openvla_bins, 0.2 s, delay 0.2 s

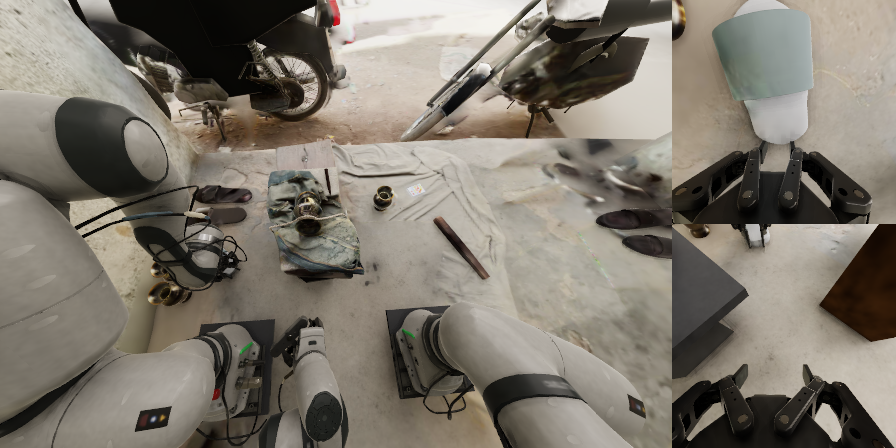R -125 383 675, -30 8 95, 72 -63 28, 89. L -439 208 807, 15 50 85, 62 -72 31, 40. Camera 864, 5 -41 -91

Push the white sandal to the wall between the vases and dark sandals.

128 128 128 128 128 128 254 128 128 128 128 128 128 115
